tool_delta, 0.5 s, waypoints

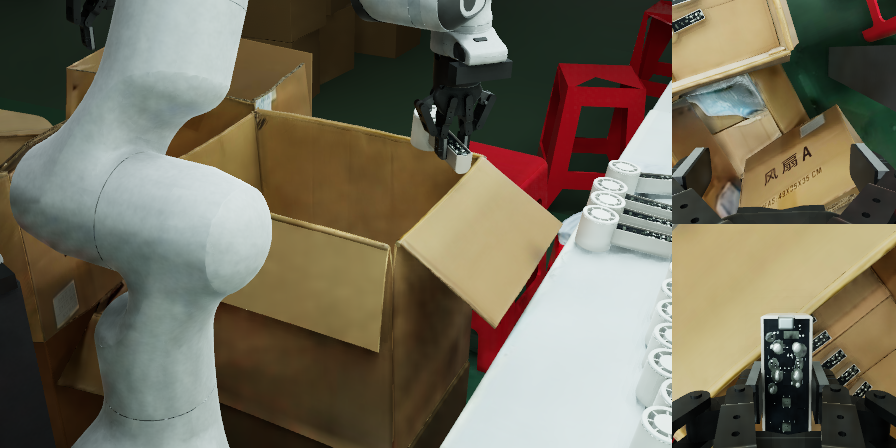R 185 511 1204, 0 100 0, -94 0 -35, 26. L -357 370 1307, -2 100 0, -73 -1 -69, 85. Camera 688, 0 48 88, 100 0 0

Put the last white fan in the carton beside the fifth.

R383631523500500550474 L500500500500500500501
